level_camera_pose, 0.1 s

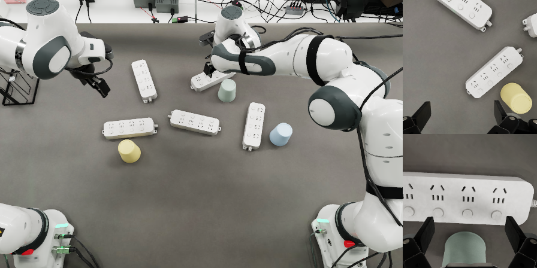R 95 978 717, -4 100 5, 85 1 53, 88. L -352 792 501, -1 100 0, 83 1 -56, 88. Camera 1034, 2 92 39, 100 -2 0
R524744429496600505585501553088 L412698375499600500583501444088

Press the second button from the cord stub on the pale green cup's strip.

R522746430497600506583500555088
